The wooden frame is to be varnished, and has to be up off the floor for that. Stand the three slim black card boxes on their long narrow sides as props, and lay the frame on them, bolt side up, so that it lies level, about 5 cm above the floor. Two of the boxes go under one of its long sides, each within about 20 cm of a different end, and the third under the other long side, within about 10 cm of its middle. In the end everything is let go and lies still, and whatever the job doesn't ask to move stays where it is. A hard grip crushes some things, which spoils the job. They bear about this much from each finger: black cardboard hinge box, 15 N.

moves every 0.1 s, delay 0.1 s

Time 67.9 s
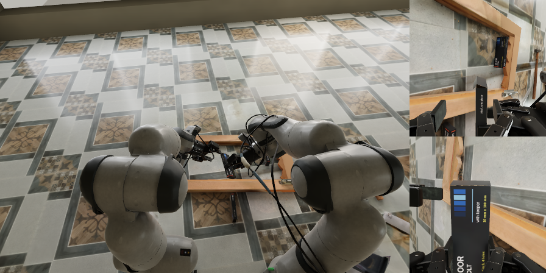C552 R521737382430570489568571517048e571609301 L510730395570571512570429512068e460606298

R497514507495503498490 L528529514
R499514506495503497490 L523523513
R499514506495503497490 L515513512
R499514506495502497490 L509506510
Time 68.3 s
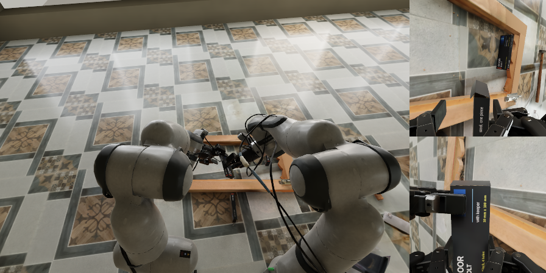C552 R520737383429570490568572515048e570610303 L517739397570571511570430513068e463609306

R499513505496502497490 L506502509
R499511504497501498490 L505500508
R500507502 L505500507
R501503501 L505500506
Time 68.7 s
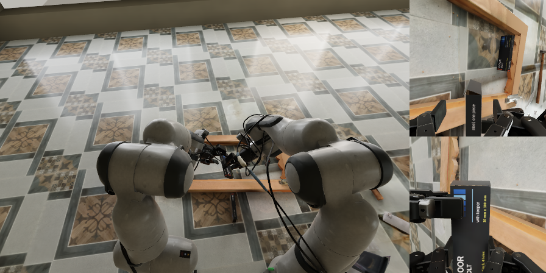C552 R519741384430571488570571512048e569611306 L518739398570571512570430513068e463609307

L505501505
R501497500 L504501503
R501496499 L502501502
R500497498
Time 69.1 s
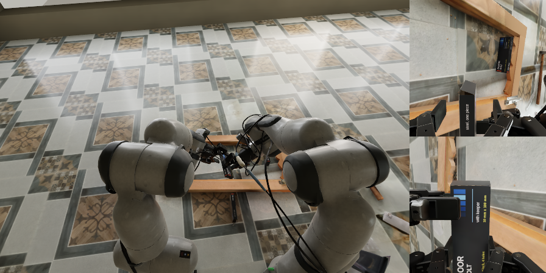C552 R520742385430571488570571511048e568611307 L519740399569571512570430512068e463610308

R500497498
R500497498
R500497498
R500497498
R500497498
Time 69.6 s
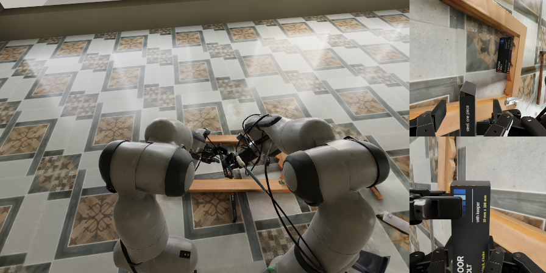C552 R520741385430571488570571512048e568611306 L519740399569571512570430512068e463610308

R500498497
R500499497
R500500496
R501501496
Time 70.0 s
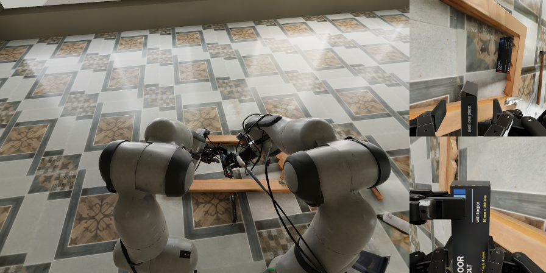C552 R520741385430571488570571512048e568611306 L519740399569571512570430512068e463610308

R501501497
hold
hold
hold
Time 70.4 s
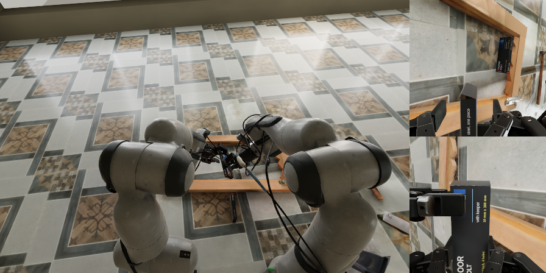C552 R520741384430571488570571511048e569611306 L519740399569571512570430512068e463610308

hold
L499499499500500500460
L499499499500500500460
L500499499500500500460
L500499499500500500463
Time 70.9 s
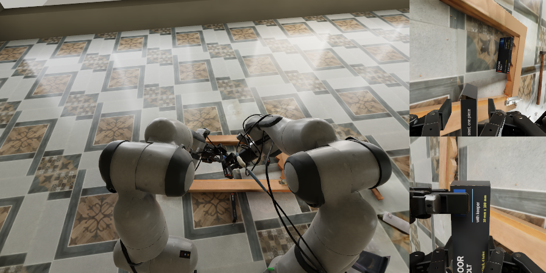C552 R520741384430571488570571511048e569611306 L519740399569571512570430512045e463610308

L500499499500500500473
L500499499500500500483
L500499499500500500493
hold
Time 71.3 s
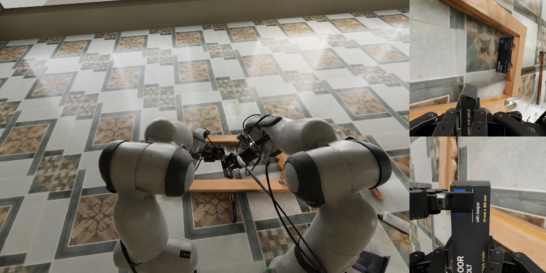C552 R520741384430571488570571511048e569611306 L519740399569571512570430512019e463610308

hold
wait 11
R500501500500500500540
R500501501500500500540
R500500501500500500540
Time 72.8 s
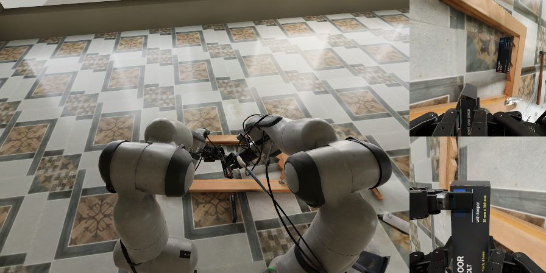C552 R520741384430570488570571512058e569611306 L519740399569571512570430512019e463610308

R500500501500500500531
R499500500500500500522
R499500500500500500513 L501501502
L501502502
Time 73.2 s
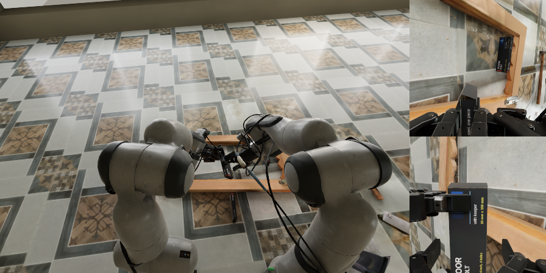C552 R520741384430570488570571511087e569611306 L519739398569571512570430512019e463609307

L501501502
L501501502
L501502502
L501501502
L501501502
L501501502
L501501502
R508493502 L501501502
R517486503 L501501501
R532483502504493497500 L491503508500501503500
R544482500507486494500 L481505514499502507500
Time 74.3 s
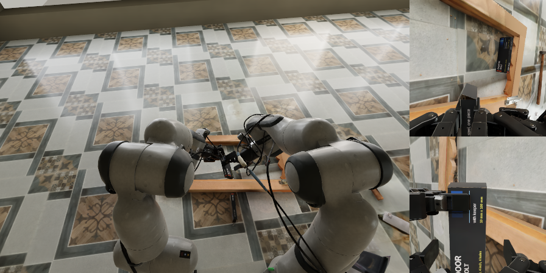C552 R522740385431571488570570512089e569610305 L519739399569571512570430512019e463610308

R548490495511475491500 L459509529498503515500
R547500492515466488500 L440513542498504521500
R546511489517461486500 L426516554497504526500
R545518488518459485500 L419518560497504529500
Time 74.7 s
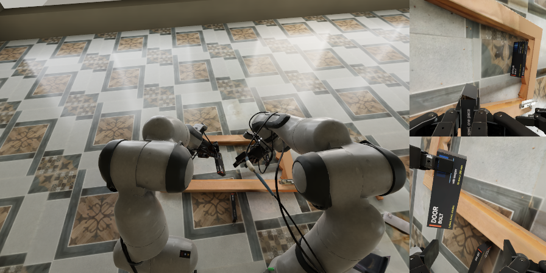C552 R537739383443580482571559538089e572609302 L508741406559581508580441510019e462611311

R546522490519458485500 L417520563497505530500
R546524490520458484500 L419521563497505531500
R541525489520457484500 L430529556496505530500
R537525487521457484500 L442537548496505529500
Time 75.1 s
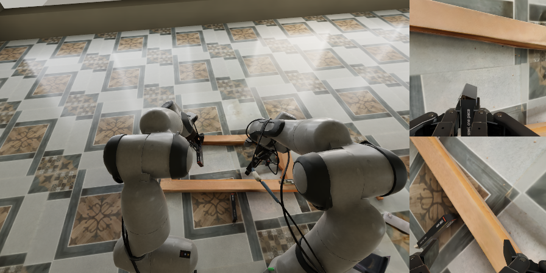C552 R551746381467592479555537575089e572609302 L482746423531595505595468507019e462617322

R530526487520459485500 L463546533496505526500
R526528487519461486500 L479550521496505522500
R518527489516466489500 L491544513497503516500
R512526491513471491500 L495534510499502511500
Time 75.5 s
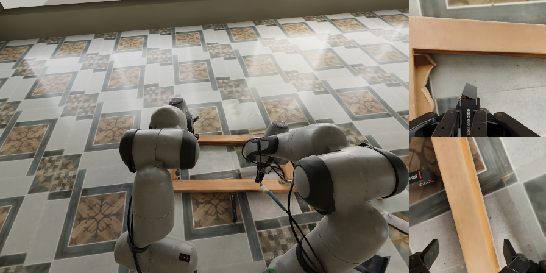C552 R561755379490599489523513596089e572608300 L471758432508600500600492503019e465626333

R506520494510478493500 L495525509501501507500
R503515496507484495500 L493519507501501505500
R502510498504490497500 L492515506501501504500
R502506500502494498500 L493514505501501503500
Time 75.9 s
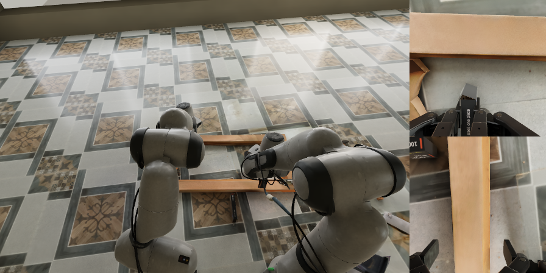C552 R563761377498600498503502600089e571608300 L471768433502600498600498502019e469631338

R502504501501496498500 L495508505502501503500
R502503501 L495504504
R502503501 L496500504
R501503500 L496500503
